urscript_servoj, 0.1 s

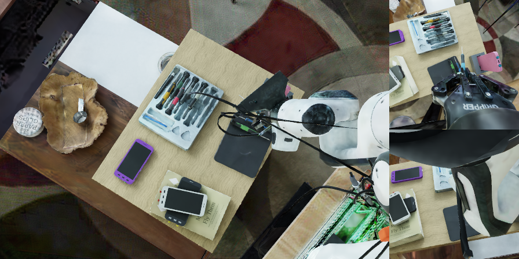R joints -63 17 20 -144 -94 186 -122, 426 -203 383, 37 -8 -93, -14 -99 3, 11. Camera 331 192 1643, 16 -17 -97, -74 -68 0
servoj([-1.0934, 0.2974, 0.3567, -2.5204, -1.6395, 3.2482, -2.1324])
rq_move(224)

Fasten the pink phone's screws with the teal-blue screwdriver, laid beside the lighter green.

servoj([-0.9366, 0.3717, 0.1929, -2.4987, -1.7177, 3.3533, -2.2931])
rq_move(254)
